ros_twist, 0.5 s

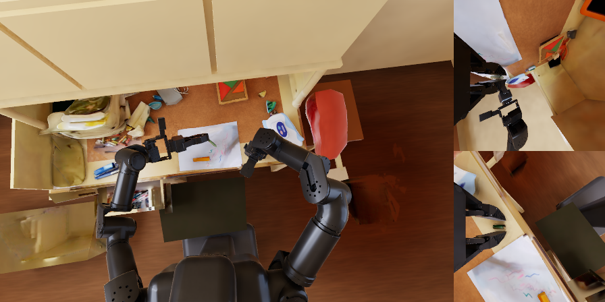R 455 -231 16, 1 0 -100, 56 83 1, 27. L 546 -25 117, 17 -96 -21, -46 -27 85, 10. Camera 279 -84 1187, 18 -2 -98, -13 -99 0

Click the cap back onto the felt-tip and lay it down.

right_twist: {linear: {x: 0.001, y: 0.000, z: -0.003}, angular: {x: 0.00, y: 0.00, z: 0.00}}
right_gripper: {position: 0.000}
left_twist: {linear: {x: -0.002, y: -0.003, z: -0.006}, angular: {x: 0.00, y: 0.02, z: 0.02}}
left_gripper: {position: 0.000}
